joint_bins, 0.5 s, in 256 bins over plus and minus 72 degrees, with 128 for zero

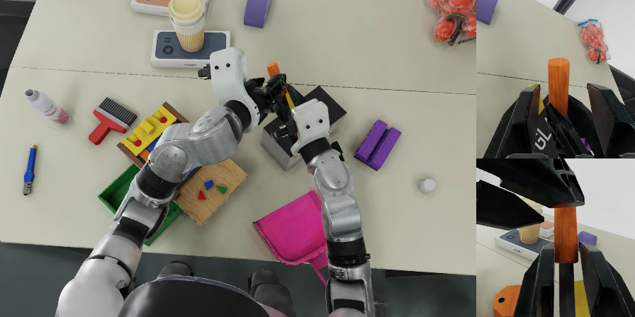R joints -30 -19 7 -10 20 25 14, 400 -43 188, 82 57 5, 57 -82 11, 17. L joints -59 11 -12 -7 -91 37 67, 403 -22 221, 85 -37 -37, -10 -80 58, 36. Camera 70 -22 728, 34 6 -94, 16 -99 0

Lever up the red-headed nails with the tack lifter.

128 128 128 128 128 128 128 0 126 127 127 136 132 126 120 0
